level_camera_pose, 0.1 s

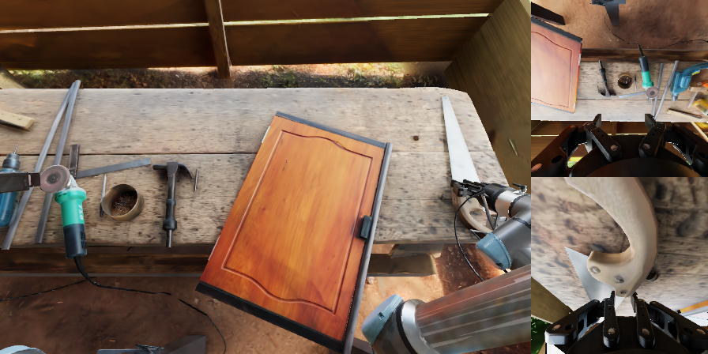R 637 784 362, -3 74 67, -100 -1 -3, 35. L -422 391 189, 1 87 49, -100 2 -1, 88. Camera 814, 0 90 44, 100 0 0
R659696341497574567400499497035 L395598297501587549400502499088

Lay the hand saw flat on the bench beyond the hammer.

R660690341498574567400500497000
